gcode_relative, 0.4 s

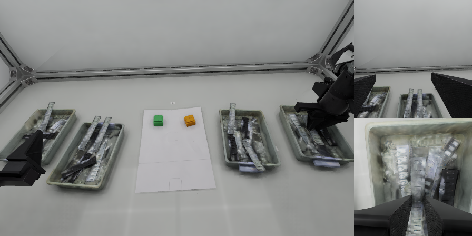R 363 -435 42, 0 -1 -100, -14 -99 1, 19. L 240 284 206, 100 -5 0, -5 -100 1, 88. Camera 35 -21 456, 69 0 -73, -3 -100 -3

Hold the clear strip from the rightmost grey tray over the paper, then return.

T1 G91 G1 X0.0 Y0.1 Z-6.6 A0.0 B0.0 C0.0 S9.0
